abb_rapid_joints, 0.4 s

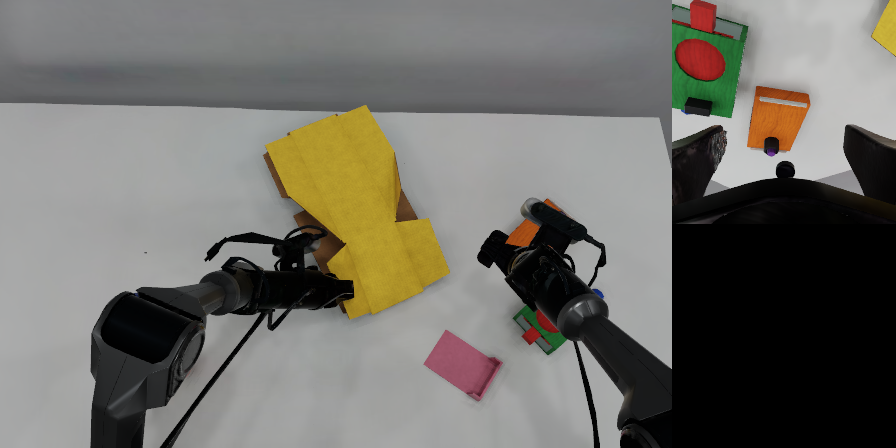R joints 13 104 -60 -31 38 74, 380 -250 157, 39 -21 -89, 54 84 4, 89. L joints -23 130 -63 82 -33 -111, 366 24 59, 23 -68 -69, 11 72 -68, 3. Camera 37 43 1065, 41 0 -91, 2 -100 1
T_ROB_R: MoveAbsJ [13.3,104.2,-60.0,-31.2,38.0,73.5], vmax, fine, tool0;
T_ROB_R: g_MoveTo 88.9;
T_ROB_L: MoveAbsJ [-22.8,129.9,-62.7,82.0,-33.1,-111.3], vmax, fine, tool0;
T_ROB_L: g_MoveTo 2.6;

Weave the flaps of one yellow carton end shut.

T_ROB_R: MoveAbsJ [17.4,110.0,-67.3,-30.4,34.1,65.4], vmax, fine, tool0;
T_ROB_R: g_MoveTo 82.2;
T_ROB_L: MoveAbsJ [-22.8,130.7,-63.4,82.3,-34.2,-111.7], vmax, fine, tool0;
T_ROB_L: g_MoveTo 0.0;
